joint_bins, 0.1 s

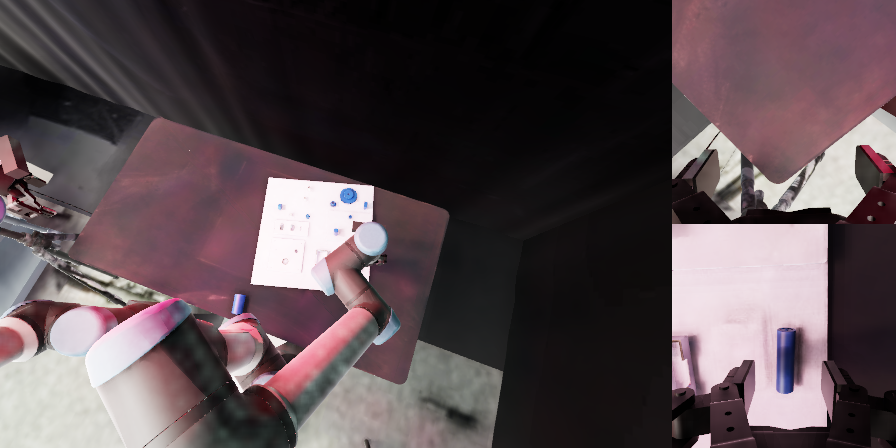R joints -214 -87 133 -136 -90 -44, 401 -364 57, 0 0 -100, 16 -99 0, 43. L joints -169 -117 116 -90 -90 53, 271 440 298, 0 0 -100, -67 -75 0, 85. Camera 216 -334 976, 29 9 -95, 30 -96 0

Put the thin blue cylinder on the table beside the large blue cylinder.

128 131 129 125 129 128 89 128 128 128 128 128 128 255
